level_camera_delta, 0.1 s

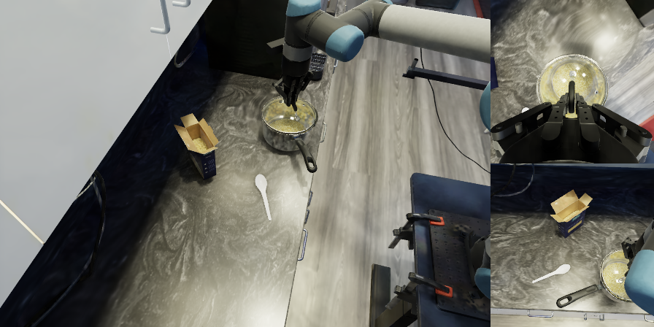R 133 677 789, 0 100 1, 86 0 50, 12. Camera 836, 0 78 63, 100 0 0

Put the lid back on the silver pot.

R501507500500500500488
